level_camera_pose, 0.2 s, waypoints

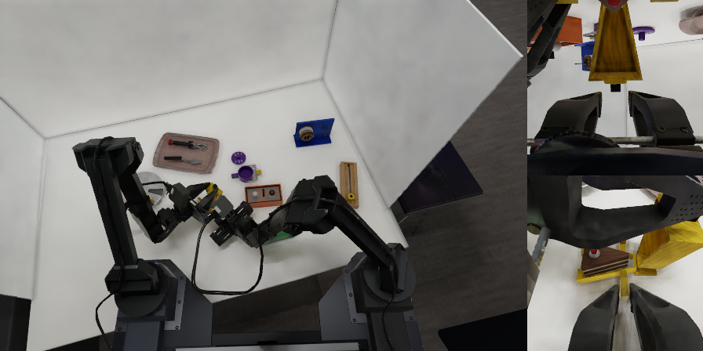R -156 922 349, -62 57 54, 65 0 76, 8. L -170 840 402, 64 21 74, -76 -2 65, 26. Camera 942, -1 88 47, 100 1 0
R461731337438557554565500576008 L458710351564521574424498565026

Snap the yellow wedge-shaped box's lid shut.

R461731337438557554565500576000 L458711352564520574425498566026
